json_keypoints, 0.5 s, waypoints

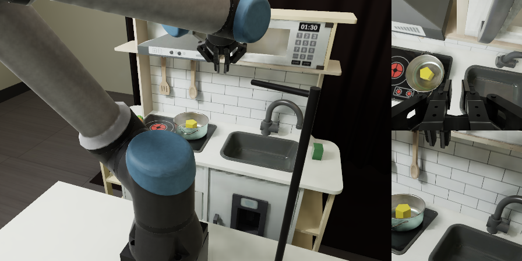R 409 12 265, 49 10 -87, 20 -98 0, 14. Camera -379 -203 520, 82 30 -49, 35 -94 1
{"arm": {"points": [350.7, 0.0, 369.1, 405.7, 28.5, 264.8, 412.5, -5.2, 264.9]}}

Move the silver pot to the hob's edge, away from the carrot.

{"arm": {"points": [385.5, 37.6, 181.9, 439.7, 82.8, 82.4, 455.3, 42.5, 82.1]}}
